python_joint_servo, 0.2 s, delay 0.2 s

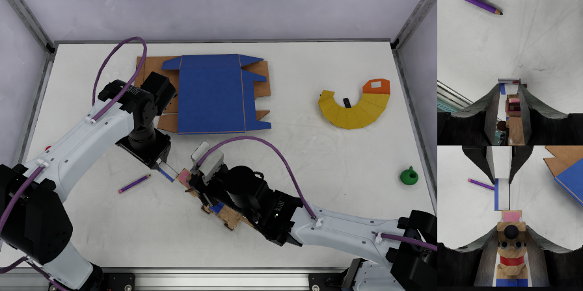R joints 59 86 41 26 5 2, 233 62 144, 55 77 -33, 81 -59 -1, 32. L joints -27 102 85 -74 -8 -81, 279 154 123, 4 12 -99, 82 -57 -4, 23. Camera -25 -3 869, 42 1 -91, 0 -100 -1
right.servo_j([1.031, 1.504, 0.716, 0.456, 0.086, 0.034])
right.gripper.move(0.032)
left.servo_j([-0.463, 1.781, 1.490, -1.295, -0.132, -1.421])
left.gripper.move(0.023)

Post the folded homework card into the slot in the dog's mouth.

right.servo_j([1.031, 1.504, 0.716, 0.464, 0.093, 0.034])
right.gripper.move(0.026)
left.servo_j([-0.538, 1.767, 1.564, -1.338, -0.146, -1.476])
left.gripper.move(0.012)
